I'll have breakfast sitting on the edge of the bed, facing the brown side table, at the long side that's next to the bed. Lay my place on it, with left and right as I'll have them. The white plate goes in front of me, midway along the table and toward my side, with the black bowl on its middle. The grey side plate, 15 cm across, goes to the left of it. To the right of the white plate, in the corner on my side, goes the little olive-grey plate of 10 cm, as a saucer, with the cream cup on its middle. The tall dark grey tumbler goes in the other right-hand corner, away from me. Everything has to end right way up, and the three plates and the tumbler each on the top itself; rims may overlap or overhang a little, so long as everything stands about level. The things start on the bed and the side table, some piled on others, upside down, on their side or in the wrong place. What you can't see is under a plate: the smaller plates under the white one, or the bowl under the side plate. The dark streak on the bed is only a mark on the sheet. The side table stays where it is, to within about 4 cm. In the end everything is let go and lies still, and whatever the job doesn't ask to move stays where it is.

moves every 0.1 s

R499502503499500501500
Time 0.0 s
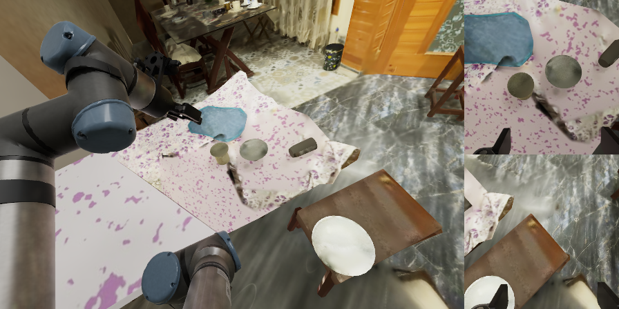C549 R614579279518587546592502461087 L452580359521587545591500458087

R495507510497501502500
R489516522493503505500
R481527535488505507500
R472540549482508509500
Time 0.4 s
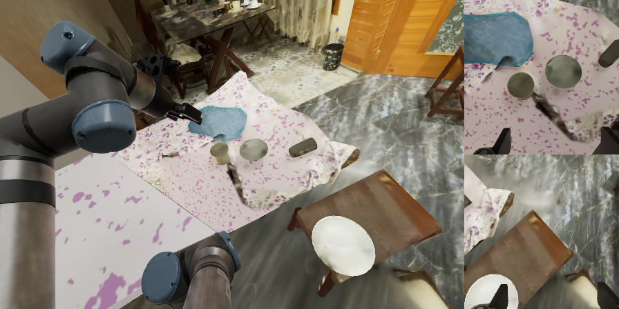C549 R612582284516589542591503459087 L452580359521587545591500458087

R462553560477511510500
R452566568472514510500
R442579572468516508500
R432591572464518505500
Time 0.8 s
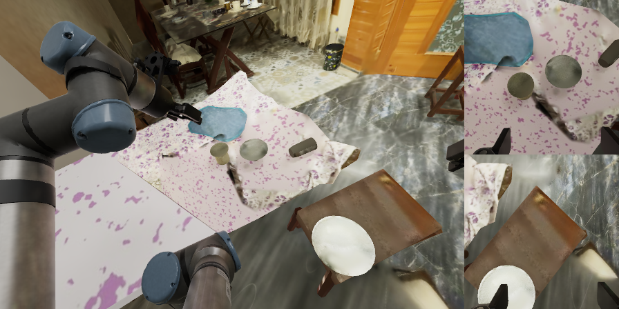C549 R602597300511597520586500449087 L452580359521587545591500458087

R444573554472515502500
R438580549470516499500
R431588544469517494500
R422601541466519490500
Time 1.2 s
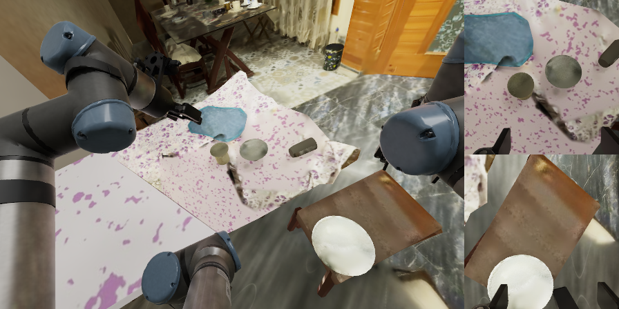C549 R587616313512599492578486440087 L452580359521587545591500458087

R436582530473515491500
R432588524472515486500
R431592516473515483500
R427600510472515478500
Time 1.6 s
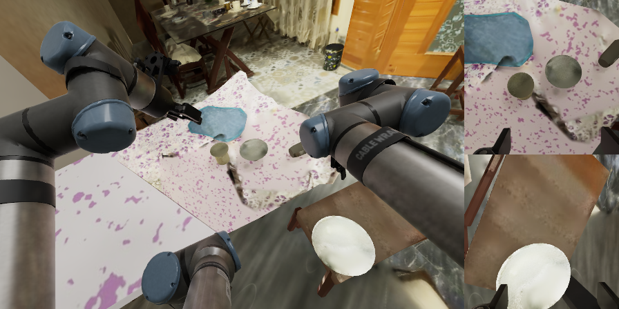C549 R572635320517594470569467436087 L452580359521587545591500458087

R442580505478512481500
R443581499479511479500
R447579494481510478500
R449578490482509476500
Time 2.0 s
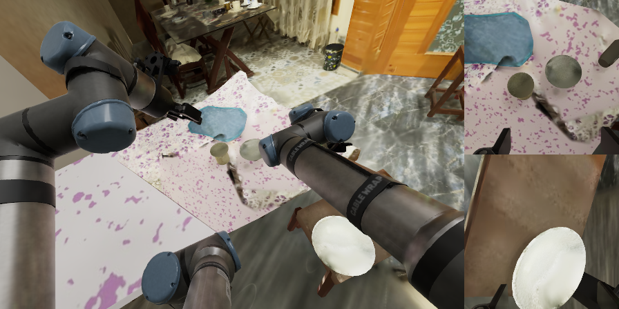C549 R556658321529580448553441439087 L452580359521587545591500458087

R453574487484507477500
R461563486487506479500
R471547488490504484500
R482531492494502489500
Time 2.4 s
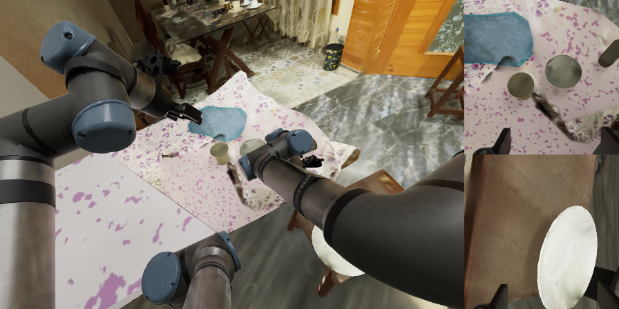C549 R546674318539567437538426444087 L452580359521587545591500458087

R489518495496501494500
R494509497498501497500
R497505499
R499502499
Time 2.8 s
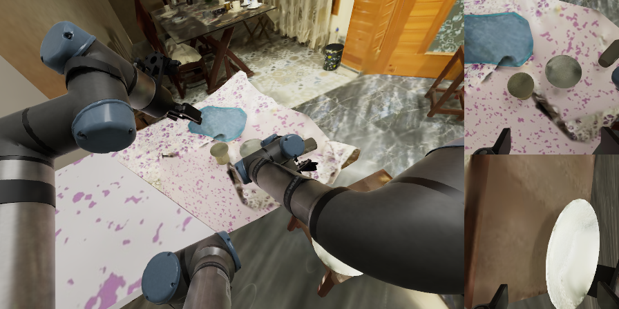C549 R544677317541564435535424446087 L452580359521587545591500458087

hold
hold
R500501499500500500460
R500502499500500500460
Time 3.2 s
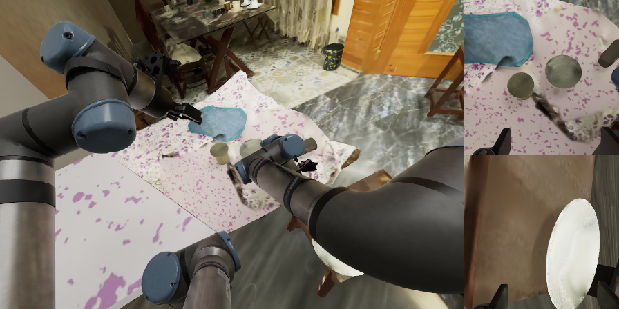C549 R544677317541564435535423446087 L452580359521587545591500458087

R501504498500500500460
R502505496
R503506495500500500460
R504507494500500500463
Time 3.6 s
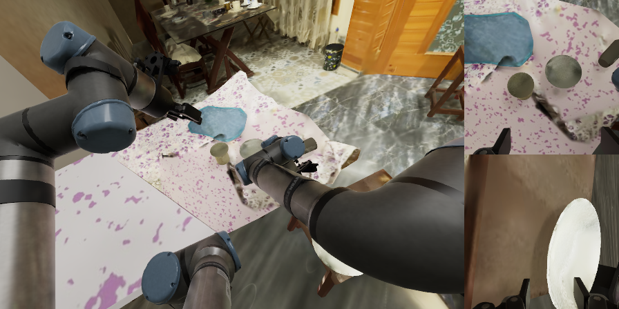C549 R545678316541564435535423446047 L452580359521587545591500458087

R504506494500500500473
R505506494500500500473
R505507494500500500486
R506508493
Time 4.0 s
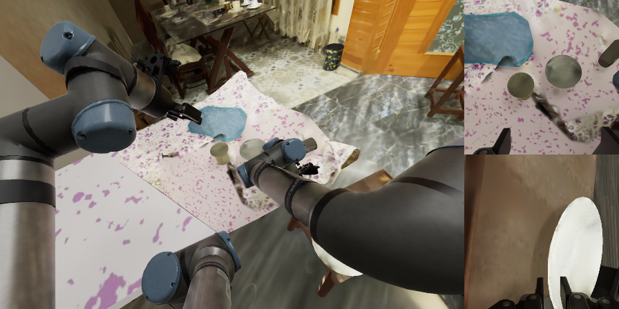C549 R546680315541564435535423446020 L452580359521587545591500458087

R507509492
R507511491
R508512490
R508512489
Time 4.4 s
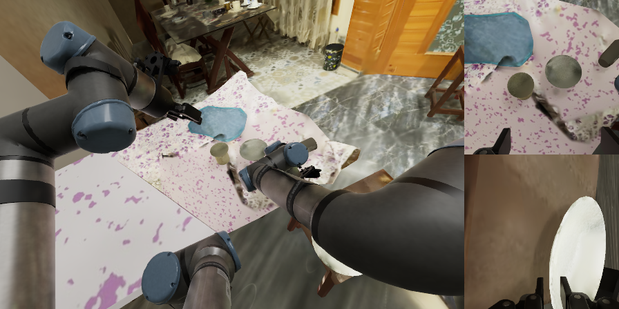C549 R547683312541564435535423446020 L452580359521587545591500458087

R508513489
R508513489
R506509492
R505507493
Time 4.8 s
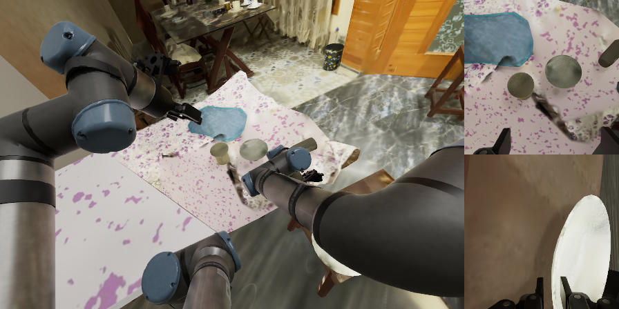C549 R549686310541564435535423446020 L452580359521587545591500458087

R504505495
R503504497
R502502498
R501501499501500500480
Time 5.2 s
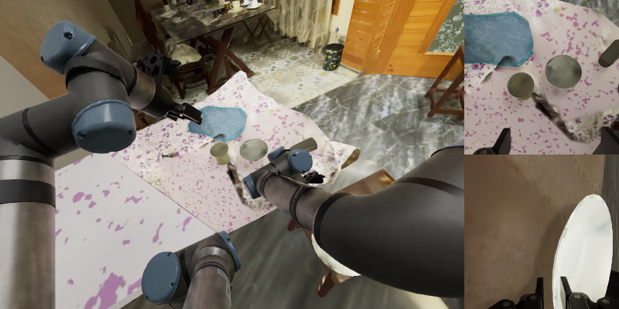C549 R549687309541564435535423446020 L452580359521587545591500458087

R501500500501500500480
R501499500501500500480
hold
R500499501500500500491
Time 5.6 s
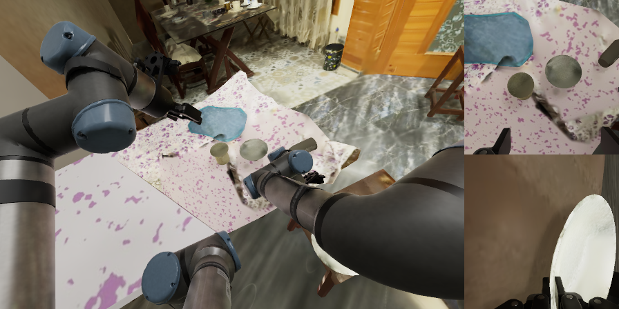C549 R550687309541564435535423446008 L452580359521587545591500458087

R500500501500500500492
R500498501500500500492
R500496501
R500491501
R500487501
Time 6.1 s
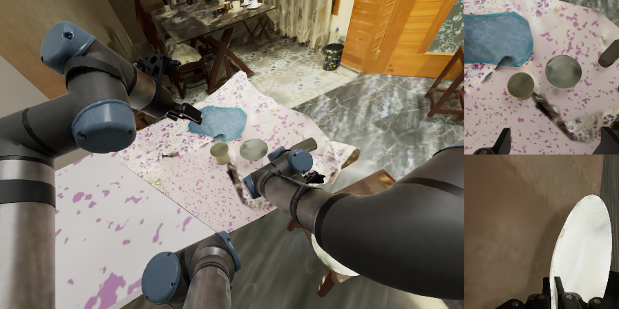C549 R550686308541564435534423446008 L452580359521587545591500458087

R500483501
R500481501
R500480501
R500479501
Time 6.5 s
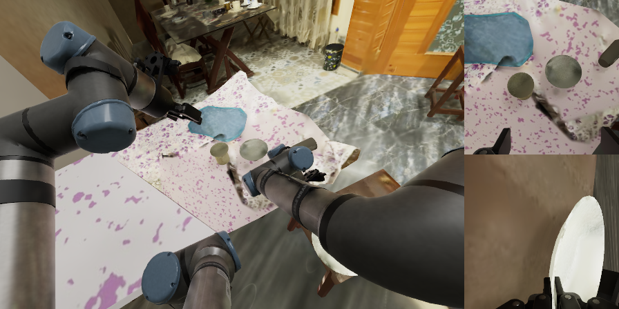C549 R550682309541564435534423446006 L452580359521587545591500458087

R500482501
R500484501
R500489501
R500493501
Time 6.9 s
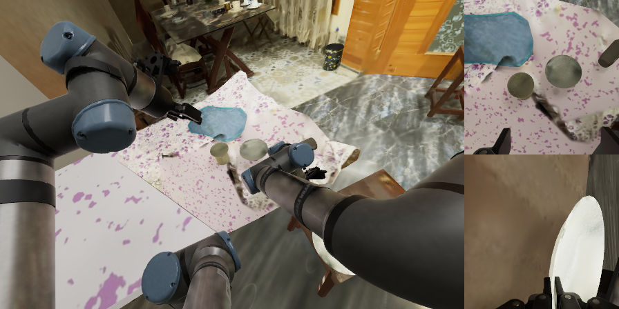C549 R550678309541564435534423446006 L452580359521587545591500458087

R500495501
R500497501
R500498500
hold
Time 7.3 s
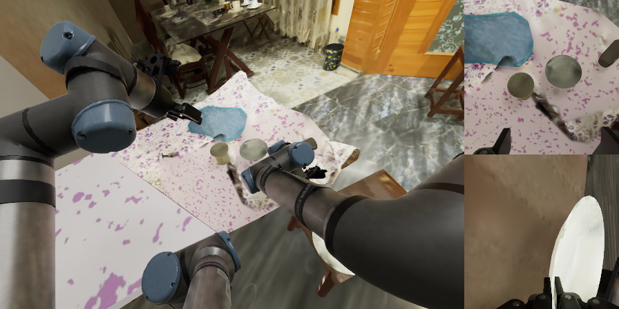C549 R550678309541564435535423446006 L452580359521587545591500458087

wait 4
R506501509500498500493
R522504531499495499493
R543508557497490498493
R564512579494486497493
R575514586493484497493
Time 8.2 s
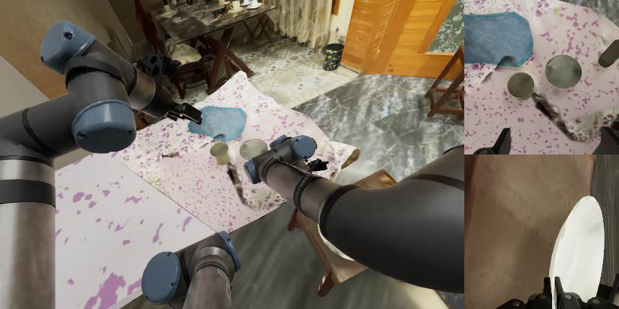C549 R558679320546563437537422450006 L452580359521587545591500458087

R569513575493486497493
R551510553494490498493
R532507533496494498493
R518504517498497499493
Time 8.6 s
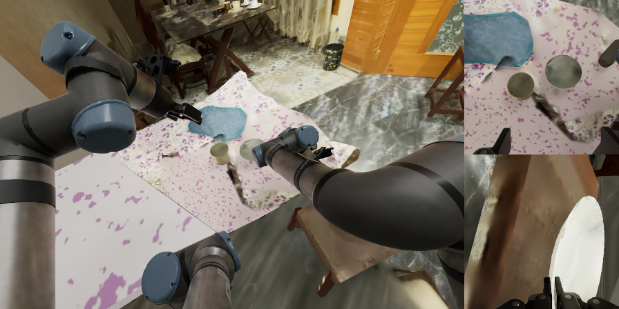C549 R572681334553559439540419457006 L452580359521587545591500458087

R509503508
R504502504
R502502502
R501502501
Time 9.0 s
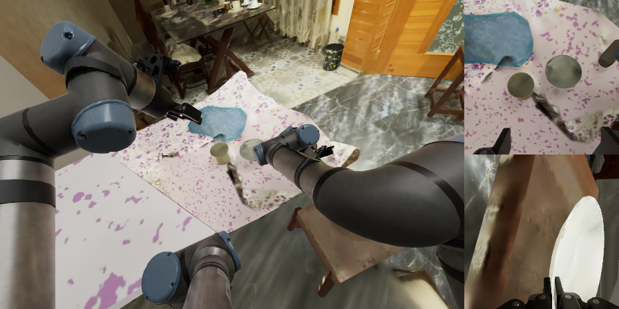C549 R573681336554558439540419458006 L452580359521587545591500458087

R501502501
R501502500
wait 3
R500503500
R500505500
R500509500
R500512500
R500511500
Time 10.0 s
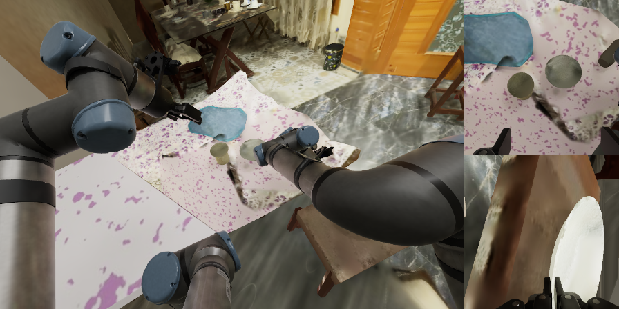C549 R573683336554558439540419458006 L452580359521587545591500458087

R500510500
R500507500
R500505500
R500503500499500500514
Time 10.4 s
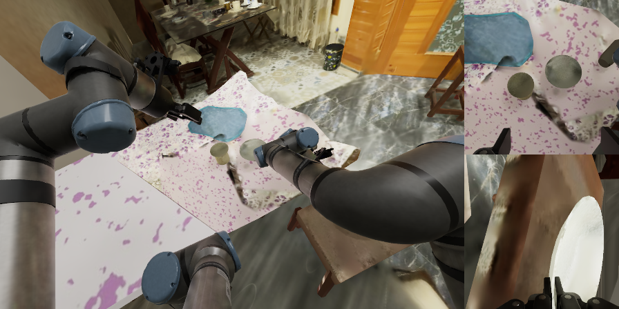C549 R573685336554558439540419458006 L452580359521587545591500458087

R500502500499500500511
R500501500499500500511
R500499500500500500511
R498498501
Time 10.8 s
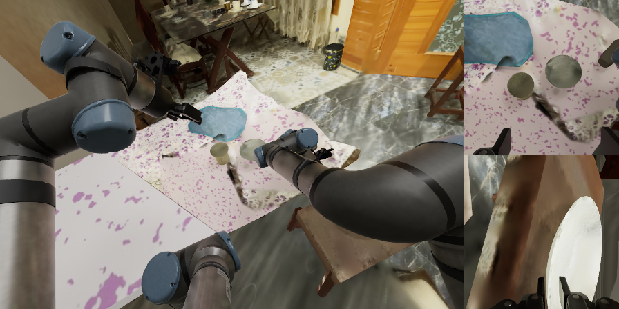C549 R573685336554558439540418458017 L452580359521587545591500458087

R497498503
R494496506
R491495509
R489494511
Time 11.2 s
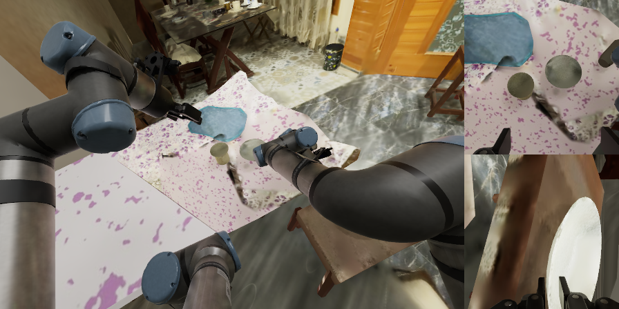C549 R572685337554558439540419458017 L452580359521587545591500458087

R487494513
R489495510
R490493509
R491490508
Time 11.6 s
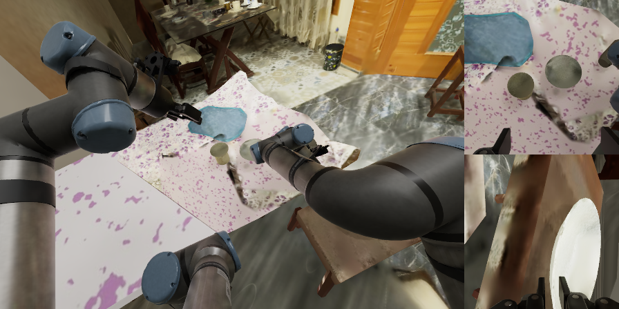C549 R570683340554558439540419458017 L452580359521587545591500458087

R492487507
R494483506
R495481504500500500540
R497479503500500500540
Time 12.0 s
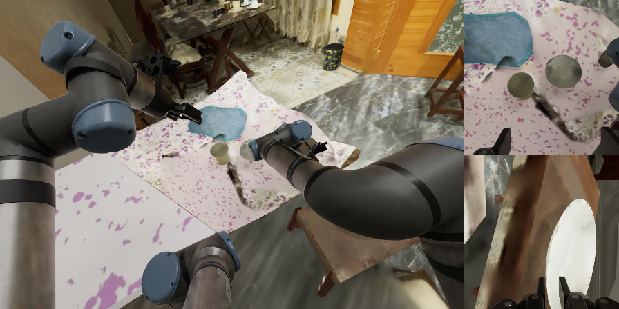C549 R569680341554558439540418459017 L452580359521587545591500458087

R497478502500500500540
R498477501501500500540
R498480501501500500540
R498483501501500500539
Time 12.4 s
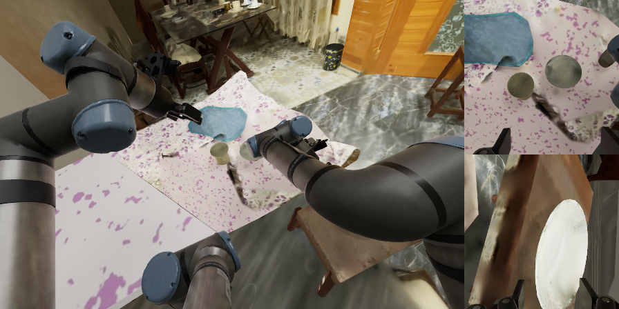C549 R569676341554557439540418459058 L452580359521587545591500458087

R498487501501500500530
R498491501501500500530
R499493500501500500516
R499495500
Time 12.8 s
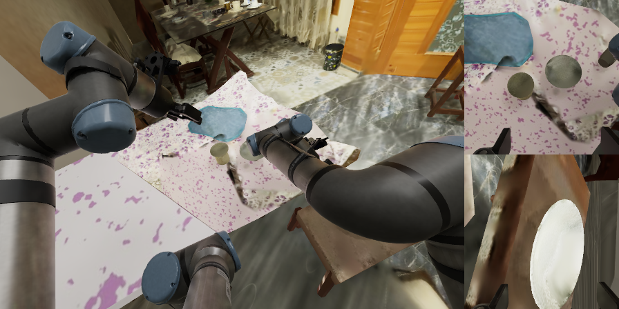C549 R568674341554558439540418459087 L452580359521587545591500458087

R499496500
R499497500
R499497500
R499498500
R499498500
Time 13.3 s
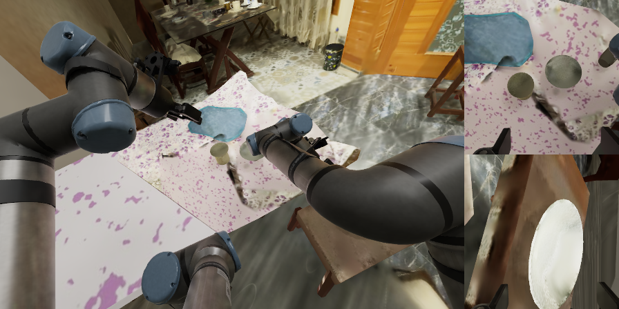C549 R568673341554558439540418458087 L452580359521587545591500458087

hold
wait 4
R499502504500501502500
R495505513502506506500
R491508528506513513500
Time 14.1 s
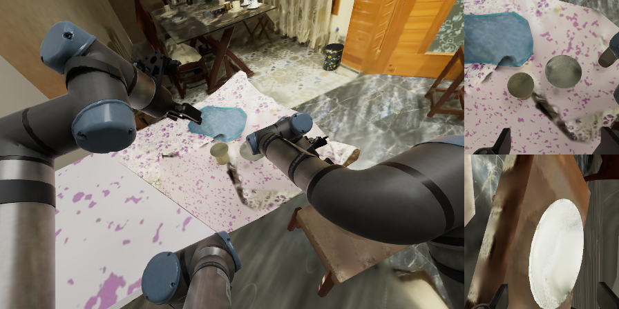C549 R567673342552559439541420457087 L452580359521587545591500458087

R487512547510521521500
R484513567514527528500
R484509587518531535500
R488502603522533539500
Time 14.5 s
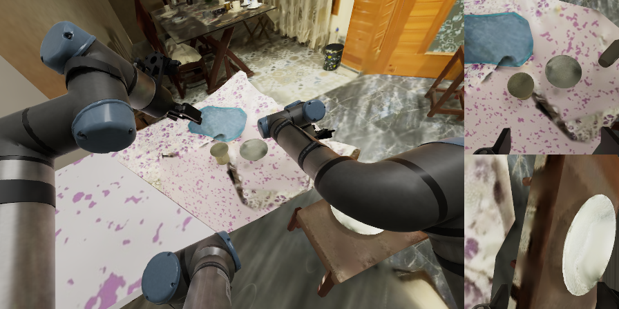C549 R564675353530572437545431443087 L452580359521587545591500458087

R495492612525532542500
R504481614527530541500
R511474607526526538500
R516471592524521532500
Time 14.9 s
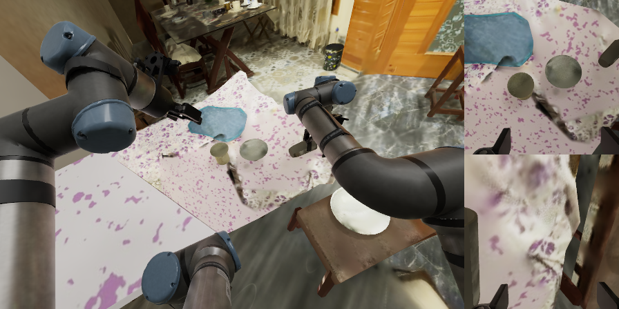C549 R563672383484588455544465417087 L452580359521587545591500458087

R516474569519515524500
R513482545513509516500
R509490526507505509500
R506496513504503505500
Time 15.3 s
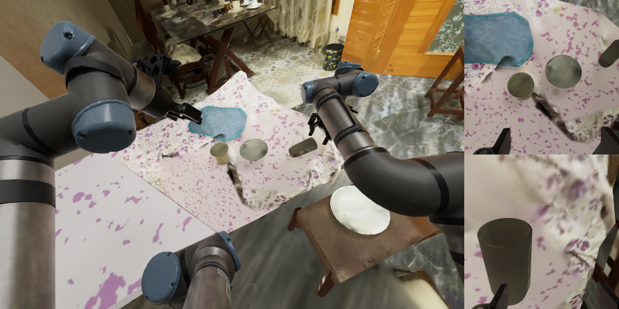C549 R566666396466589469540483410087 L452580359521587545591500458087

R503500506
R502502503
R502502501
R501502501
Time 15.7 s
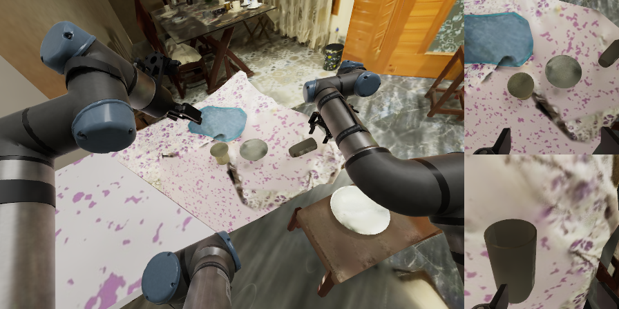C549 R567666397464588470539485409087 L452580359521587545591500458087

R501502500
hold
R501502500
R501502500
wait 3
R500510511503502503500
R499524530509505510500
R499531539512507514500
R500527534511506512500
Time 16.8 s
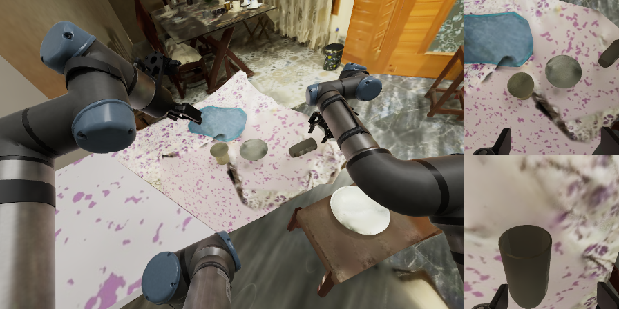C549 R567670402458588476536493407087 L452580359521587545591500458087

R500519524508504509500
R500511514505502505500
R500506507502501502500
R500503503
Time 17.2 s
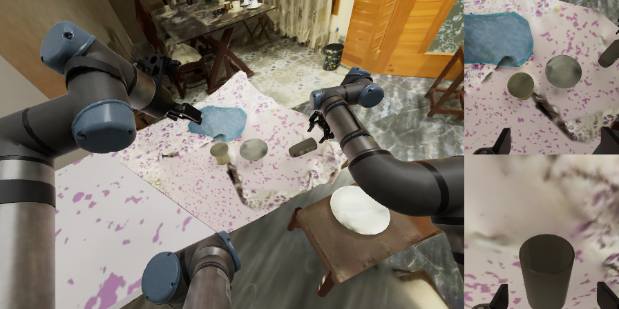C549 R567674407452586482534500406087 L452580359521587545591500458087

R500502501
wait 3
R498502501
R497503501500499501500
R495506501
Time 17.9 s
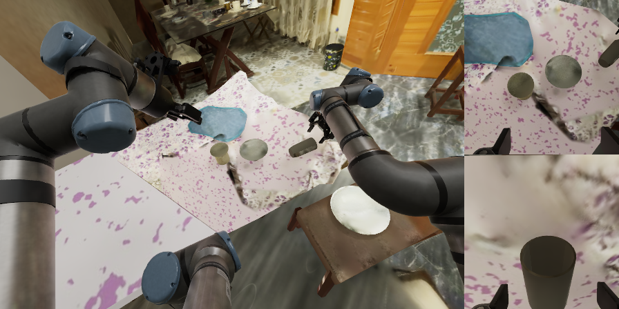C549 R567674407452586482534500406087 L452580359521587545591500458087

R493509500
R491512499
R490514498
R489516497
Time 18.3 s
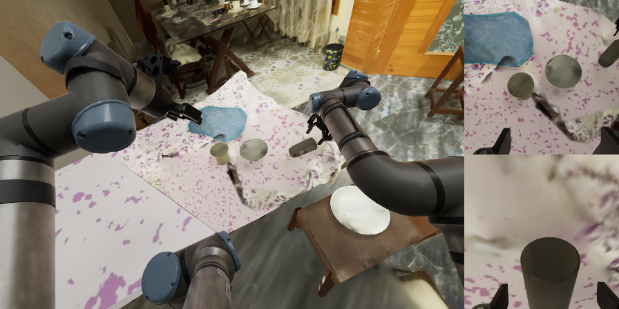C549 R566677407452586482534500406087 L452580359521587545591500458087

R489516497
R489514497
R489513497
R489513497
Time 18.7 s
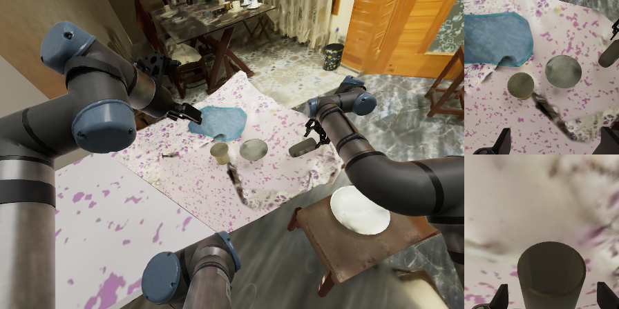C549 R563682406452586482535499406087 L452580359521587545591500458087

R490512497
R491509498
R492508498
R492507498
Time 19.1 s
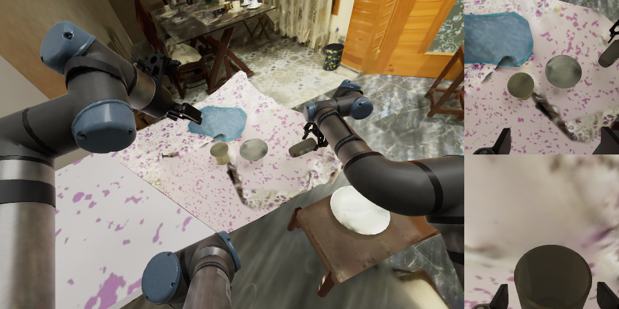C549 R561685406452586482535499406087 L452580359521587545591500458087

R493506498
R493505498
R494504498
R495502499
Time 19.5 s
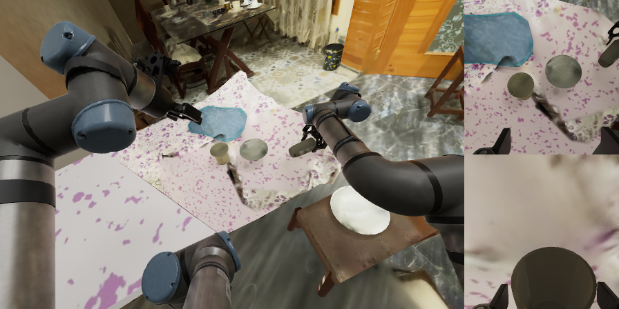C549 R560687405452586482535499406087 L452580359521587545591500458087

R497500500
R497498500501500500460
R498497500501500500460
R498497500501500500460
